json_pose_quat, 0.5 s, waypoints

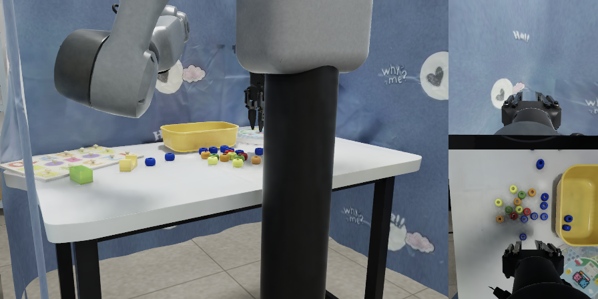R 388 -177 81, 1 1 -100, 100 1 1, 41. L 476 315 303, 81 57 -8, 58 -82 0, 39. Camera -556 464 268, 85 -48 -22, -49 -87 0
{"right": {"position": [0.388, -0.177, 0.081], "rotation": [0.003, 0.703, 0.711, 0.008], "gripper": 0.041}, "left": {"position": [0.476, 0.315, 0.303], "rotation": [0.204, -0.701, -0.223, -0.646], "gripper": 0.039}}

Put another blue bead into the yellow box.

{"right": {"position": [0.371, -0.179, 0.018], "rotation": [-0.002, 0.704, 0.710, 0.001]}, "left": {"gripper": 0.040}}
